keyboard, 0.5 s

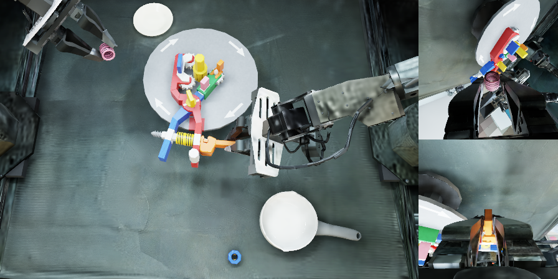R 36 650 213, -50 87 4, -9 0 -100, 10. L -189 560 362, 67 71 -22, 71 -53 47, 23. Camera 776, 0 95 33, 100 0 0

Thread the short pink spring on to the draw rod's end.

R> x10 L> a1 f8 s63 k16 q22 j16 x23
